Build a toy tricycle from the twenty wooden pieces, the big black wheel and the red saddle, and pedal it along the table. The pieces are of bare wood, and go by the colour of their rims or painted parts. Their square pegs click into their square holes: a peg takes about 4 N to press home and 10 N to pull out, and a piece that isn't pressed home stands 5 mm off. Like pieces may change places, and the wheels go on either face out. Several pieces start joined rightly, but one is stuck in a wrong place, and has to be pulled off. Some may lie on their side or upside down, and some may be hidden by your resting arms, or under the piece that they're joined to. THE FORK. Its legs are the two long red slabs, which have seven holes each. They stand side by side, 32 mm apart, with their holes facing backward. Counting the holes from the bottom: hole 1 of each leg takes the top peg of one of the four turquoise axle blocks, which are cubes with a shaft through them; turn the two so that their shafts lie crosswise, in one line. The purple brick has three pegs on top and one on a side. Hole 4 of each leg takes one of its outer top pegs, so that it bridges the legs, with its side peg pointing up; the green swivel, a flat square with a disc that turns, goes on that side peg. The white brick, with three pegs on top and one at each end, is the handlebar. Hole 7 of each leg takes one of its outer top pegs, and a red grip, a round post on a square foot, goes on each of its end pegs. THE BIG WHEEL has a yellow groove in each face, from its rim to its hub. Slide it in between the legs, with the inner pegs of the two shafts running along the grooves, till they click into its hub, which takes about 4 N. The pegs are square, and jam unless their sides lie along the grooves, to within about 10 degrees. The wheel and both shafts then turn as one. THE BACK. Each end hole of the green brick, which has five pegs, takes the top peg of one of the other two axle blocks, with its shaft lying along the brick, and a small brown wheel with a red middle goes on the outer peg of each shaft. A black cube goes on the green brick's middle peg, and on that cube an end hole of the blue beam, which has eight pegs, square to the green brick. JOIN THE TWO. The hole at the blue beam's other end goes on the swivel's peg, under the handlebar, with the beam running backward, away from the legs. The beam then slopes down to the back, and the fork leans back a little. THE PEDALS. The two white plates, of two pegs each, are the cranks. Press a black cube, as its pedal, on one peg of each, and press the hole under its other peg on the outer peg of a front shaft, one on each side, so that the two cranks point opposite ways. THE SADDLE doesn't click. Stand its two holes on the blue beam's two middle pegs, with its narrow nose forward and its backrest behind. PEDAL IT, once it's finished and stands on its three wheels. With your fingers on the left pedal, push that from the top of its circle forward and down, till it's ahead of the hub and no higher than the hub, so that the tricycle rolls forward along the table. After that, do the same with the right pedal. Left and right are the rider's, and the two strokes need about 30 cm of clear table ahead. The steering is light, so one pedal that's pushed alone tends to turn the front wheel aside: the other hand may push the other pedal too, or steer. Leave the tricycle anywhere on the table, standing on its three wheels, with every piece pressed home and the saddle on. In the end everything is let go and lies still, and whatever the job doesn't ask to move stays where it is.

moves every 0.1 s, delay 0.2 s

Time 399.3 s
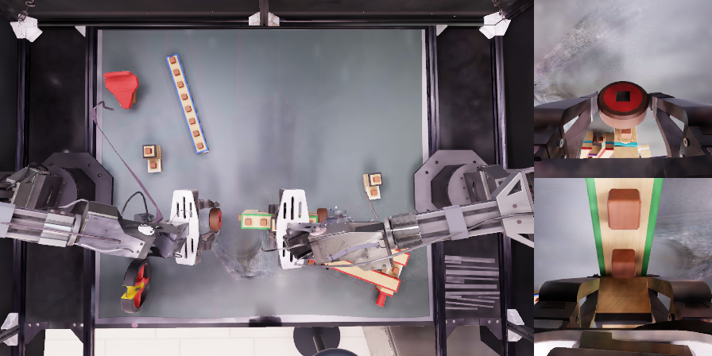C588 R503686230466594509501490600031 L474695230541591509502510400051

R498494497 L503495497
R498494497 L503495497
R498493497 L503495497
R498493497 L503494497
R498494497 L503495497
R497493497 L503495497
R498494497 L503495497
R498494497 L503495497
R498494497 L503495497
R498494497 L503495497
R498494497 L503495497
R498494497 L503495497
R498495497 L503496497
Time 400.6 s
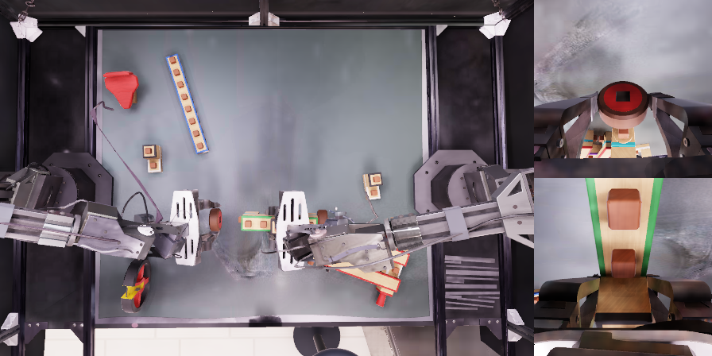C588 R503685229466594509500491600031 L474695229541591509501509400051

R498496497 L502497498
R499497497 L501498500
R499496497
R499496497
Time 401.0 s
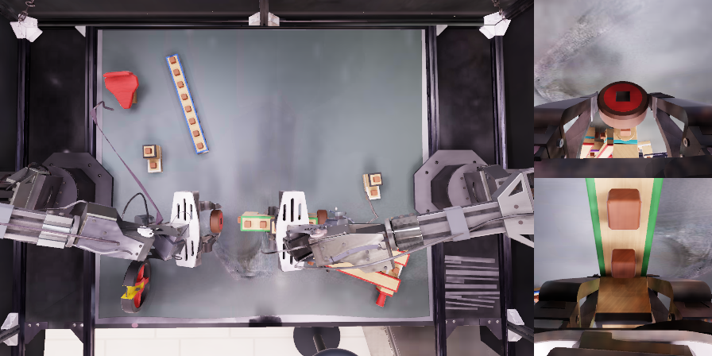C588 R503684229466593509500491600031 L475694228542590509501509400051

R499497497
R499497497
R499496497
R499497497
R499497497
R499497497
R499497498
R499497498
R499497498
R500498498
R500498499 L502500500
R499498498 L504500500
R500499498 L508501501500501500490
R500499498 L511503503500501499490
R500499498 L510504503
R500498498 L509504504
R500499498 L509504505
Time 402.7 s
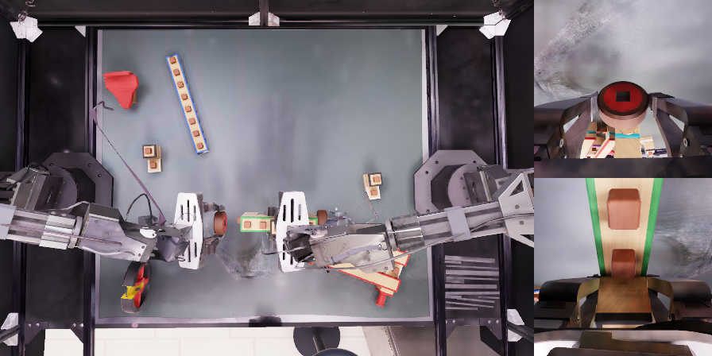C588 R503684229465593509500491600031 L477693228544589508500509400051

R500499498 L509505505
L509504505500500500490
R499498499 L507504505
R499498499 L506503505
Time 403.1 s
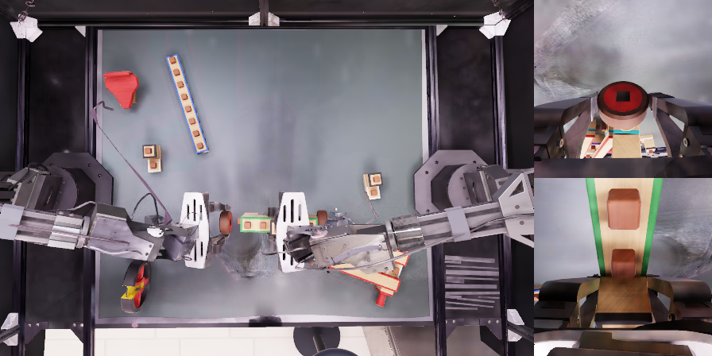C588 R503684229465593509500491600031 L480693228544589508500509400051

L505503505
L502504504
R499498499 L501503504
L501503504
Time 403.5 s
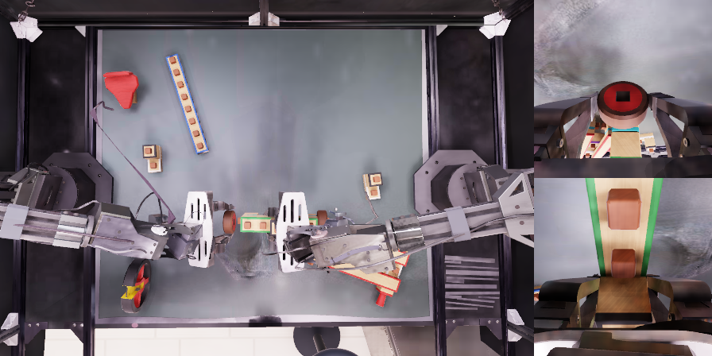C588 R503684229465593508500491600031 L482693228545589507500508400051

L500504504
L500504504
L500504504
L500504504
L500504504
L500503504
L500502503
L500502502
hold
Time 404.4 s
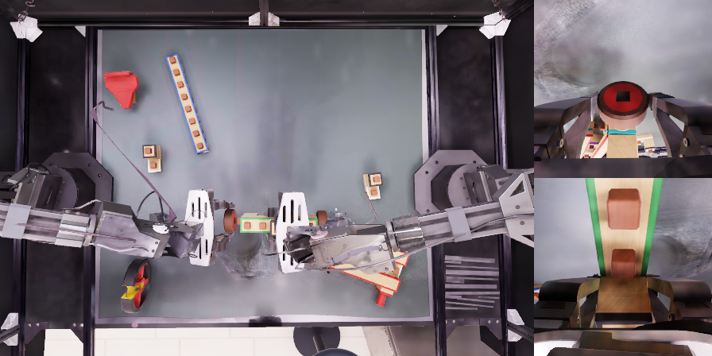C588 R503684228465593508499491600031 L482693229545589508500509400051

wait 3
L500499500
L500499499
L500498499
L499498499
L500497499
L500498499
L500498499
L500498499
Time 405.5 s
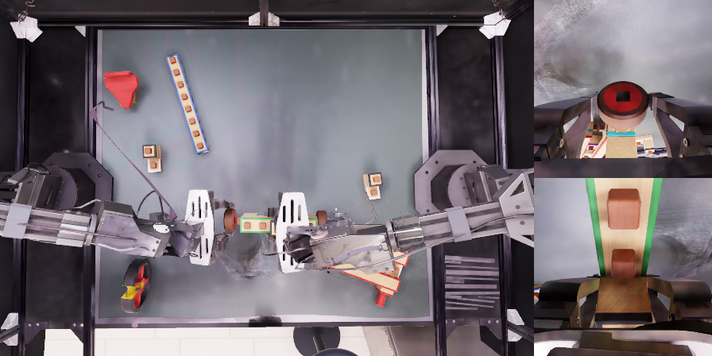C588 R502684228465593508499491600031 L482694229544589508500509400051

L501497499
L500498499
L500498499
L500498499
L500498499
L500498499
L500498499
L500498499
L500498499
L500497499
L500498499
L500498499
L500498499
L500498499
L500498499
L500498499
L500498499
L500498499
L501498498
L501498498
L501498498
L500498499
L500497499
L500496499
L500496498
L500496499
L501495498
L501496498
L501496498
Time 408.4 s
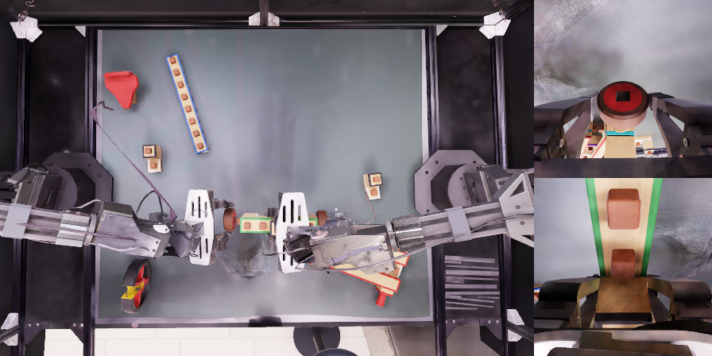C588 R502684228465593508499491600031 L482693229544590508501509400051

L501496498
L501496497
L500497498
L501496498
L500497498
L500497497
L500497498
L500498498
L500497498
L500497498
L500498498
L500497498
L500498498
L500497498
L500497498
L500497498
L500497498
L500497498
L500497498
L500497498
L500498498
L502497498
L504498498
L505499498
L505500499
L505502499
L505503500
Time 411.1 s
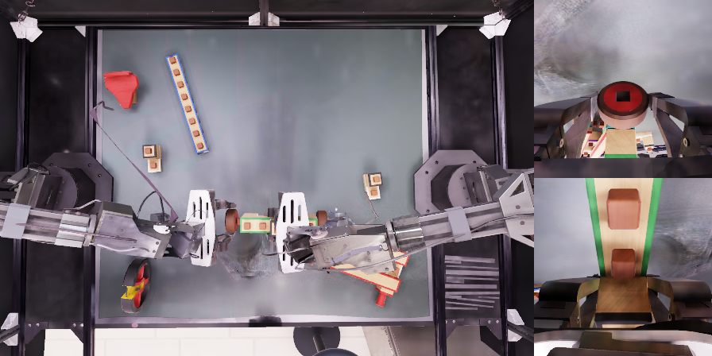C588 R502684228465593508499491600031 L484692229545589508500508400051

L505503499
L506502499
L505502500
L505501501
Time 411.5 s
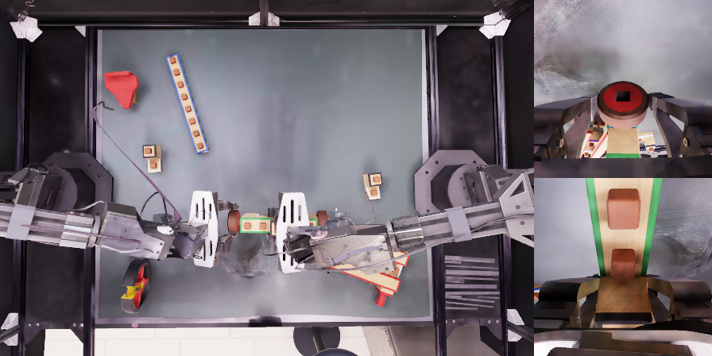C588 R503684228465593508499491600031 L485692229545589508500509400051

L504501501
L503502501
L502501501
L503500501
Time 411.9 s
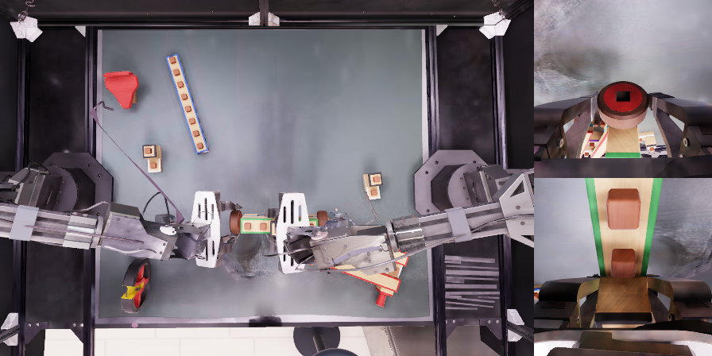C588 R503684228465593508499491600031 L486692228544589508500509400051

L503500501
L502501501
L502501501
L502501501
L502501501
L502501501
L502501501
L502501501
L502501501
L502501500
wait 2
R499500500 L502497501
R498500500 L502495501
R497500500 L502493501
R496501500 L504493501
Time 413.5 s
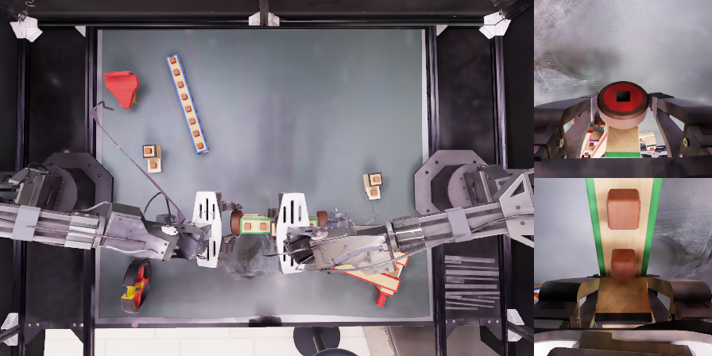C588 R503684228465593508499491600031 L486692228544589508500509400051

R495501500 L505494501
R495502500 L506495502
R494502500 L509494502
R493502500 L510494501
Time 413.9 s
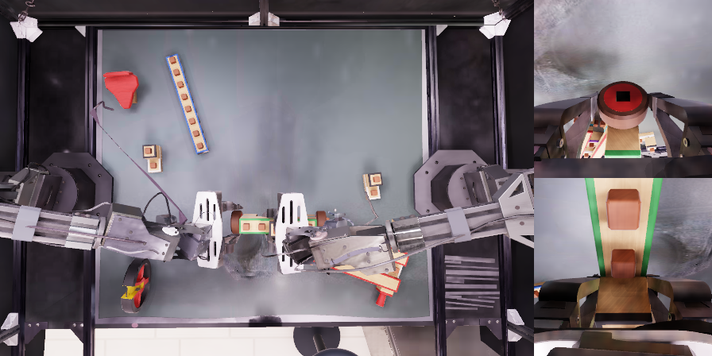C588 R502683228465593508499491600031 L486692228543590508500509400051

R491501501 L511493501
R490500501 L513491502499499497490
R489499501 L514489502499499496490
R500500500500500500490 L500500500500500500490
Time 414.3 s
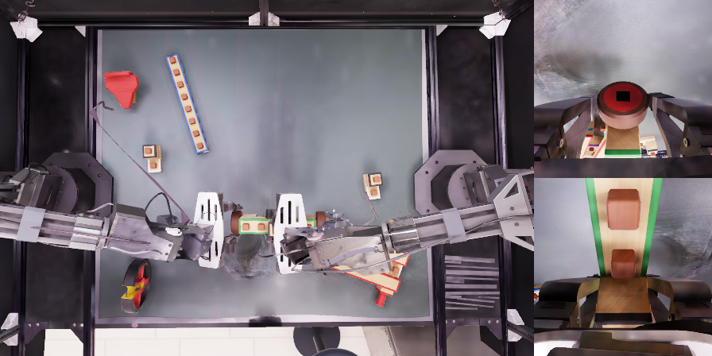C588 R502684228466594509499491600031 L486693228541591508500509400051

R500500500 L500500500
hold
L501498500
L499498500
L496498501
L494498501
L491498501
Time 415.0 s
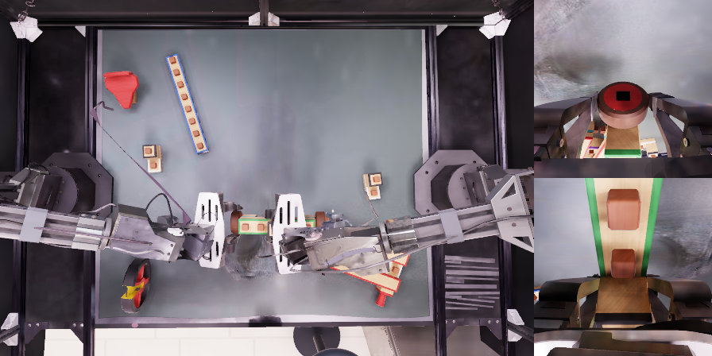C588 R502685228467594509499491600031 L486694228540591508500509400051

L490499502
L488499502
R502501499 L487500502
R502501499 L486501502
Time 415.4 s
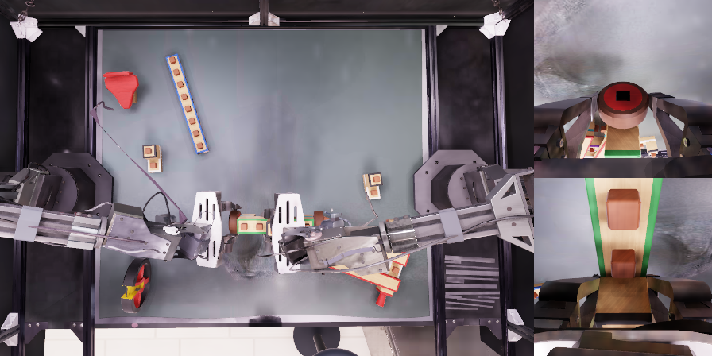C588 R501685228466594509499490600031 L485693228541591508499509400051

R504502499 L487502502
R504502499 L488503501
R505503499 L490503501500499503490
R505504499 L490503501
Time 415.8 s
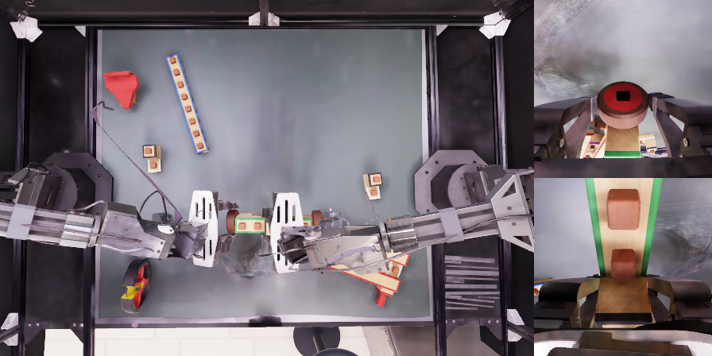C588 R500684228464593509499490600031 L484692229543590507499509400050

R505503498 L490504501500499503490
R505503499 L500500500500500500490
R505504498 L500500500
R506504498
R505504499
R504503499
R504503498 L498500500500500501514
R504503499
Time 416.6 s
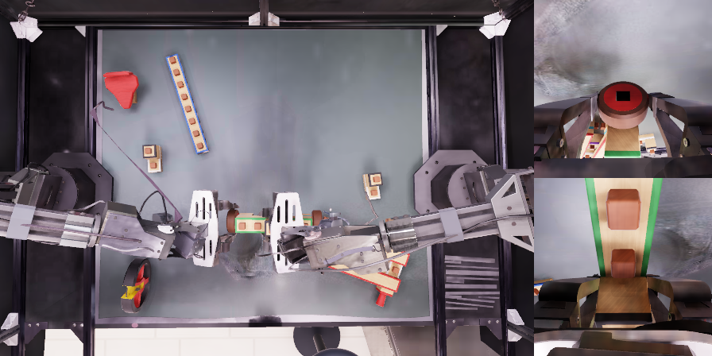C588 R500684228465593509499490600031 L484692229543590507499509400051

R504503499
R503503499
R502502499
R502502499
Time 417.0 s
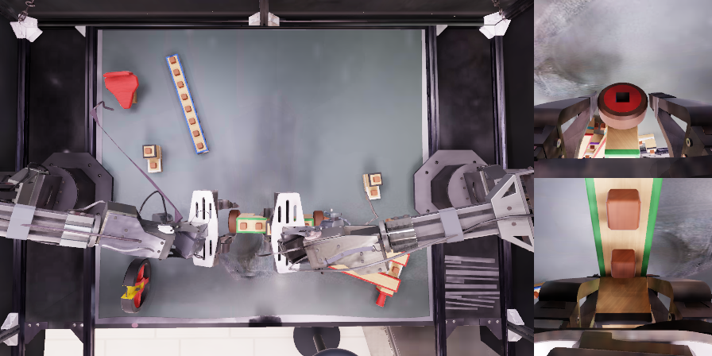C588 R501684228466594509499491600031 L484692229543590507499509400053

R501502499
R501502499
R502502499
R501502499
R501502499
R502502499
R502502500
R501502499
R501502499
R501502499
R501502499
R501502499
R501502499
R501502499
R501502499
R501502499
R501502499
R501502499
R501502499
R501502499
R501501499
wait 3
L498497500
L496493499
L491482498
L487475498
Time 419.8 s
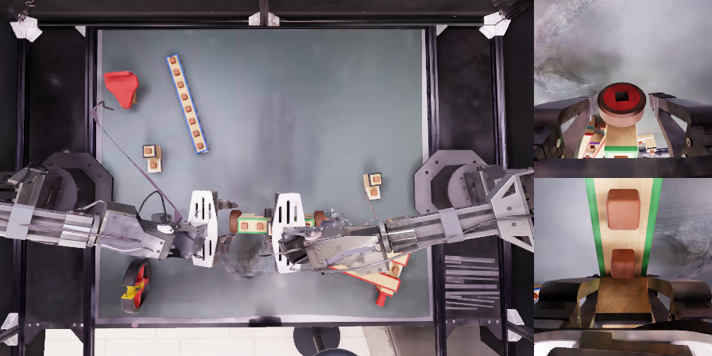C588 R501685228467594509499490600031 L484691229542590507499508400054

L488466496
L491463495
R499500502 L494468498498497501500
R499500501 L496475502496494502500
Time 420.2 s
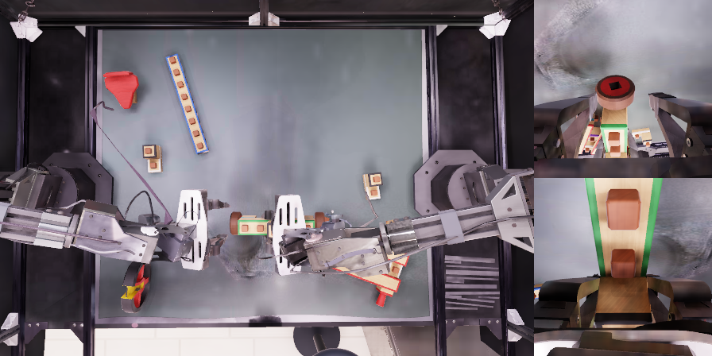C588 R501685227466594508498490600031 L480682229542590508500509400054

R496499487499501502490 L495486507494489504500
R493499472498501503490 L495494511493484506500
R491500460498500504490 L496498513493484506500
R490499456498500505490 L496500511493486505500
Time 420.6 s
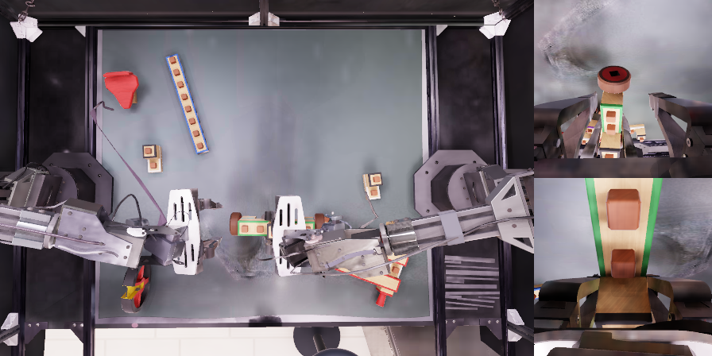C588 R501685227466594508499491600031 L478675229540592507505505400054

R489498457498500505490 L497501509494487505500
R491497470498500504490 L499501506495490504500
R491497470498500504490 L499501507495490504500
R489497467497500504490 L498502507495489504500
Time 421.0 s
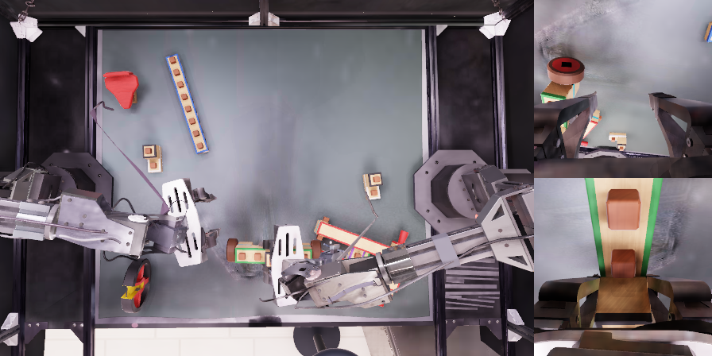C588 R500685212462592506500493600031 L476674233533594506522498402054

R489497459496500504490 L498503509495487505500
R492497467497500503490 L498503506496491504500
R491497468497500504490 L498503508495489504500
R489497466497500504490 L497503509493486505500
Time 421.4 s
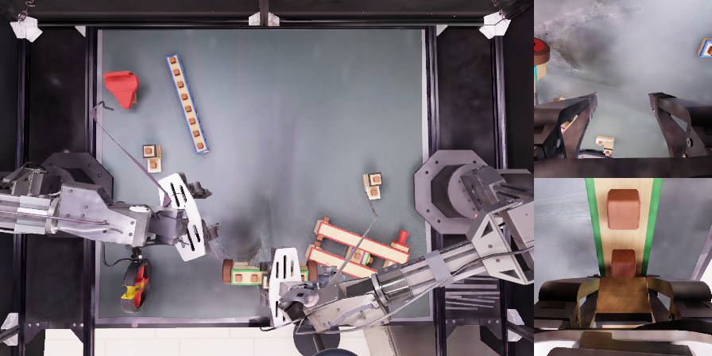C588 R498686199459591503500497600031 L474674236528596504534494406054

R490497471497500504490 L498502509494487505500
R493500478497499503490 L497503510493485506500
R493503488498500502490 L496503510492483506500
R494508495 L495502513491481507500
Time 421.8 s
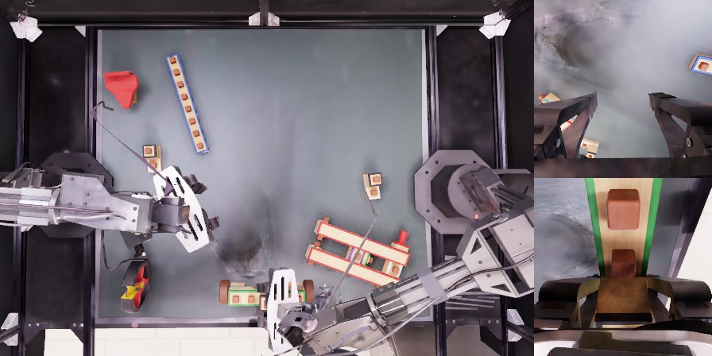C588 R496686190457590500500500600031 L473674238524597502545490411054

R495509497 L494503513491480507500
R496513498 L494503514491480507500
R498515499 L495503513490480507500
R499517500 L495502513490480507500
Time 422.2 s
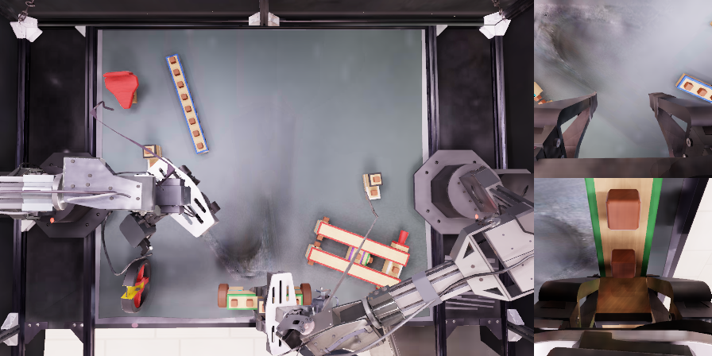C588 R495689187456590499500501600031 L470674243517598496566486426054

R499518500 L495502513490480507500
R499517500 L495502513490480506500
R499518500 L495502513490480506500
R499517501 L495502513490480506500
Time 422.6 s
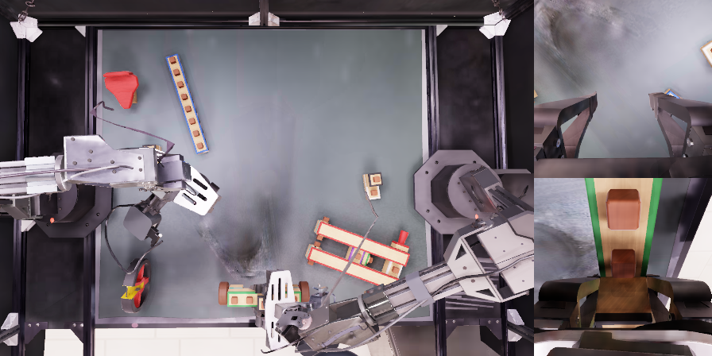C588 R495695187455589499500501600031 L468674248512599489582484445054

R500517500 L495502512489479507500
R499512500 L496502512489479506500
R499509500 L495502512489480506500
R499504500 L495501513489480506500
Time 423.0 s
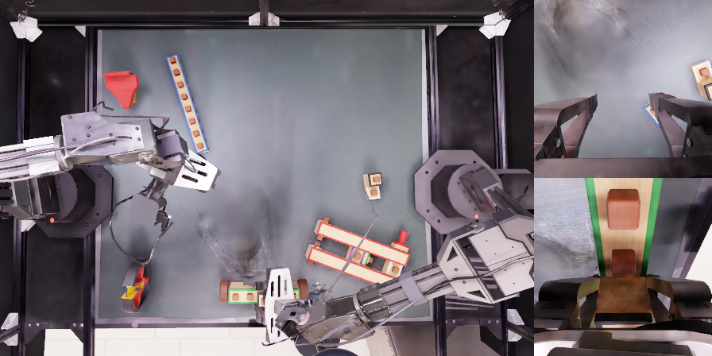C588 R495700187455589499500501600031 L466674252510598481592484464054

R500503501 L495502513489480506500
R499502501 L495502512489480506500
R499502501 L495502513489480506500
R500502502 L495503512489480506500
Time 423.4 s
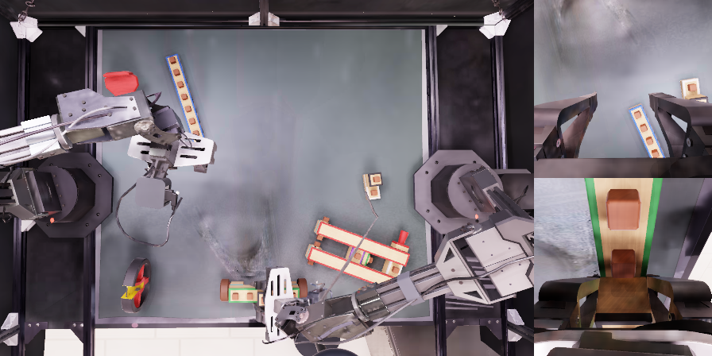C588 R494702187455589499500501600031 L463674257509595471599488492054

R500502502 L495505512488480506500
R500502502 L495516511489481505500
R499501502 L494528510489482505500
R500502502 L496539506492487504500
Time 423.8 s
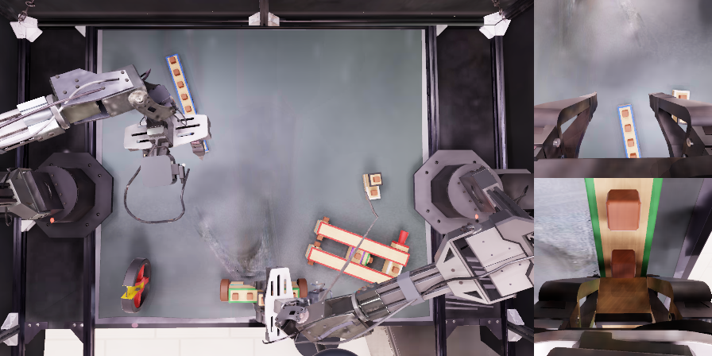C588 R494702187455589499500501600031 L462674262512592463599493516054

R500502502 L497541503494491503500
R500502502 L498537499496495503500
L498533498497497502500
R500501502 L499529498497498502500
